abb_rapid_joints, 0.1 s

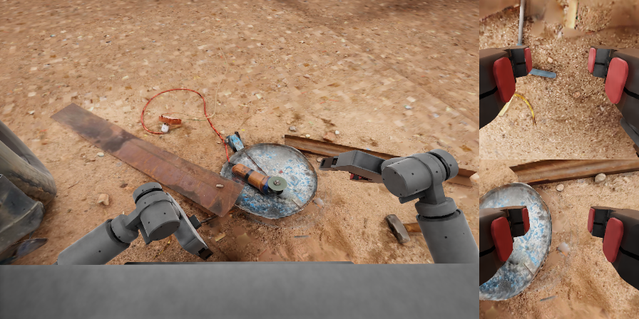R joints 115 -91 69 97 -4 -91 -141, 634 -391 206, 53 0 -85, -29 -94 -18, 106. L joints -94 -97 147 -97 1 97 -4, 410 153 56, 7 -11 -99, -83 -56 0, 106. Torso joints 25. Base. Camera 139 0 951, 59 0 -80, 0 -100 0
T_ROB_R: MoveAbsJ [115.2,-91.4,69.3,97.4,-3.7,-91.3,-140.5], vmax, fine, tool0;
T_ROB_R: g_MoveTo 106.0;
T_ROB_L: MoveAbsJ [-93.9,-96.8,147.0,-96.9,0.8,97.3,-4.3], vmax, fine, tool0;
T_ROB_L: g_MoveTo 105.9;
Set_torso [25.3];
Set_base [0.0,0.0,0.0];

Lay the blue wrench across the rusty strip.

T_ROB_L: MoveAbsJ [-95.4,-96.9,145.8,-95.8,-0.4,97.2,-3.6], vmax, fine, tool0;
